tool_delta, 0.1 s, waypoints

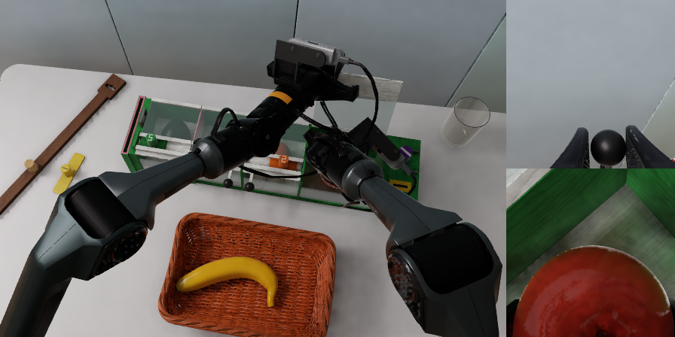R 164 884 400, 20 92 35, 64 15 -75, 75. L 136 715 527, 60 25 76, 79 -32 -52, 18. Camera 939, 0 91 41, 100 0 0

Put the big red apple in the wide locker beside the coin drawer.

R504498500501501500489 L499500499500500500494
